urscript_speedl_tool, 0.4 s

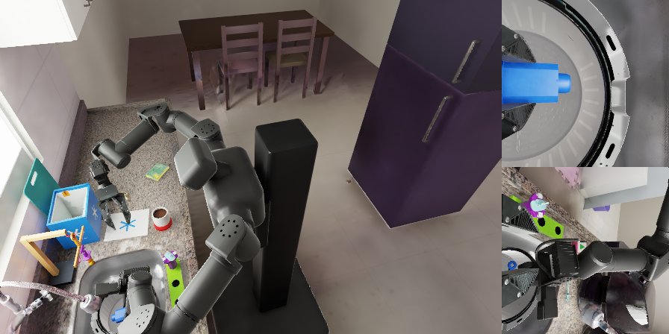R -495 935 669, 48 43 -76, -84 0 -54, 44. L -496 1249 470, -34 93 -17, -33 5 94, 48. Camera 1164, 0 69 73, 100 0 0

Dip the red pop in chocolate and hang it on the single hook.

speedl(in_tool([0.000, 0.000, 0.000, 0.00, 0.00, 0.00]), a=5) # right
rq_move(150) # right
speedl(in_tool([0.034, 0.071, -0.143, -0.19, 0.08, -0.29]), a=5) # left
rq_move(248) # left
